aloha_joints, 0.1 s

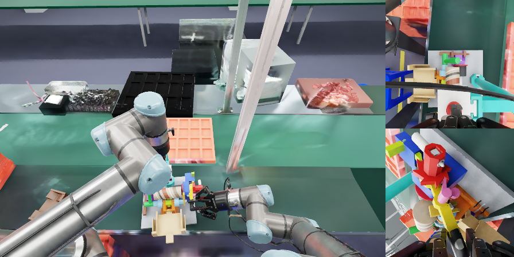R joints 83 -96 152 -136 -29 212, 295 30 115, 2 88 -48, -68 -33 -65, 30. L joints 44 -109 105 -86 -90 -324, 341 142 323, 0 0 -100, 99 14 0, 1. Camera -59 10 974, 68 4 -73, 5 -100 0
[0.774, -1.894, 1.827, -1.502, -1.577, -5.652, 0.01, 1.456, -1.681, 2.650, -2.375, -0.502, 3.693, 0.34]

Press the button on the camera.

[0.774, -1.895, 1.835, -1.510, -1.577, -5.652, 0.01, 1.456, -1.680, 2.651, -2.377, -0.502, 3.692, 0.34]
